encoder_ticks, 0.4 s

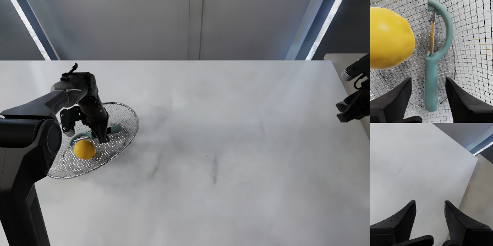R joints -14 85 -73 16 53 -57, 375 -357 245, 55 5 -83, 47 -84 26, 46. L joints -3 123 -86 -3 58 -114, 414 296 35, -1 1 -100, 93 37 0, 53. Camera -22 32 714, 57 1 -82, 1 -100 0
1883,3015,1221,2235,2653,1405,46,2010,3445,1066,2017,2702,751,53

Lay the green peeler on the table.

1883,3015,1221,2235,2653,1405,46,2010,3451,1071,2015,2683,749,54
